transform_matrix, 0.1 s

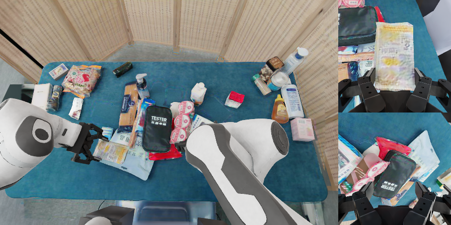R 379 -49 202, 11 53 -84, -57 73 39, 73. L 319 262 152, -9 -48 -87, -99 13 2, 64. Camera 230 -16 840, 36 6 -93, 12 -99 -1
right matrix: -0.817 -0.565 0.111 0.379 -0.432 0.729 0.530 -0.049 -0.381 0.385 -0.841 0.202; gripper: 0.073
left matrix: -0.101 -0.991 -0.085 0.319 -0.865 0.130 -0.484 0.262 0.491 0.025 -0.871 0.152; gripper: 0.064

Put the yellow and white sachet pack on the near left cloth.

right matrix: -0.867 -0.487 0.108 0.378 -0.343 0.739 0.580 -0.056 -0.362 0.466 -0.807 0.192
left matrix: -0.072 -0.997 -0.042 0.286 -0.879 0.083 -0.470 0.296 0.472 0.003 -0.882 0.145; gripper: 0.024
